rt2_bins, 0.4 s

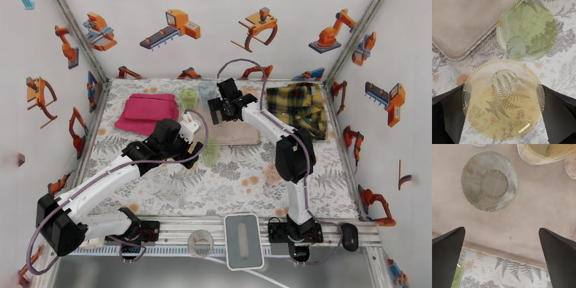R 455 -48 109, 57 19 -80, 33 -94 1, 95. L 257 97 172, 56 -47 -68, -65 -76 0, 83. Camera -137 -6 946, 48 0 -88, 1 -100 0

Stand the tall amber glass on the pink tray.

0 96 103 147 129 123 127 1 157 144 135 128 128 138 144
